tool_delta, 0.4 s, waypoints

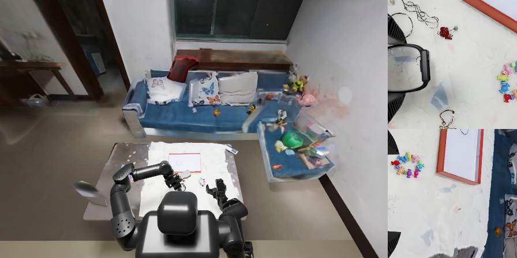R 169 1136 464, -14 62 77, 99 1 17, 94. L -91 1198 447, 15 98 9, 50 0 -86, 66. Camera 1259, 1 74 67, 100 -2 0

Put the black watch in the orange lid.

L555357486500503500479
